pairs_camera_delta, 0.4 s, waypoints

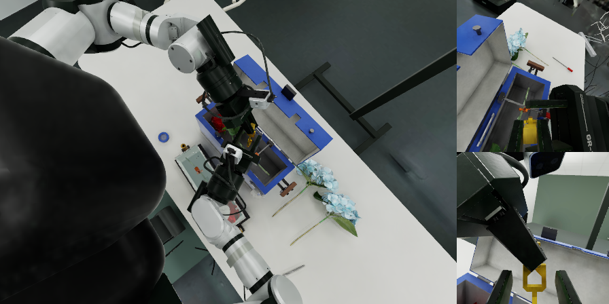R 62 -46 611, 46 -89 8, 87 42 -26, 45. L 60 -71 586, 55 68 48, -50 73 -47, 12. Camera 894, 0 -22 -98

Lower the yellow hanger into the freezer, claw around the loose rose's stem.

R: position x=-9 y=+16 z=-1 grip=+1 | L: rotation rx=+0.0 ry=+0.0 rz=+0.0 grip=-11
